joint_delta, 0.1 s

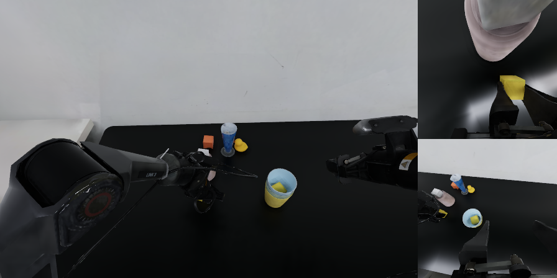R joints 8 60 -36 1 29 -2, 282 -261 237, 63 8 -77, 13 -99 0, 83. L joints -36 120 -61 12 22 -28, 323 71 24, 23 -10 -97, -37 -93 1, 31. Camera 20 33 629, 66 2 -75, -1 -100 -4

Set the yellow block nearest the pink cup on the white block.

L500484493491523513494
